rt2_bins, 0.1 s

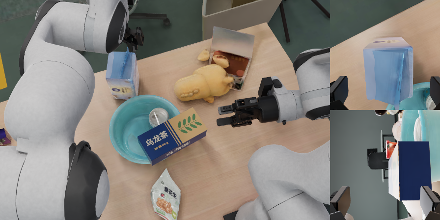R 300 -243 153, 20 98 -6, -3 -6 -100, 73. L 554 -28 265, 13 -4 -99, -45 -89 -2, 85. Camera -88 71 1219, 39 -15 -91, -35 -94 0

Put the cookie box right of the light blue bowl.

0 128 128 125 130 128 128 37 128 128 128 128 128 128 0
